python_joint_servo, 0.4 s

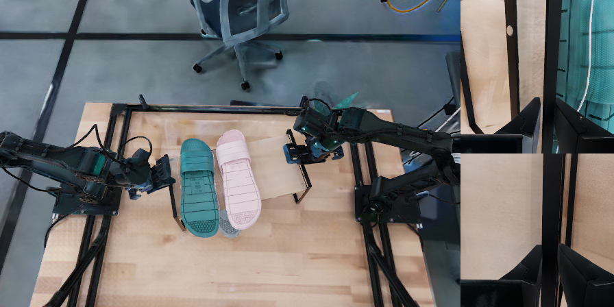R joints -19 77 69 -65 -7 57, 79 -190 180, -1 30 -95, 24 -92 -30, 11. L joints -8 49 41 -39 -17 -108, 3 198 180, 18 -68 -71, 19 -69 70, 9. Camera -298 13 1031, 42 1 -91, 3 -100 0
right.servo_j([-0.331, 1.350, 1.198, -1.134, -0.117, 0.994])
right.gripper.move(0.011)
left.servo_j([-0.132, 0.857, 0.716, -0.687, -0.289, -1.885])
left.gripper.move(0.009)

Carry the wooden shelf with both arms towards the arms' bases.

right.servo_j([-0.330, 1.342, 1.180, -1.117, -0.116, 1.006])
right.gripper.move(0.032)
left.servo_j([-0.126, 0.856, 0.706, -0.670, -0.287, -1.877])
left.gripper.move(0.032)
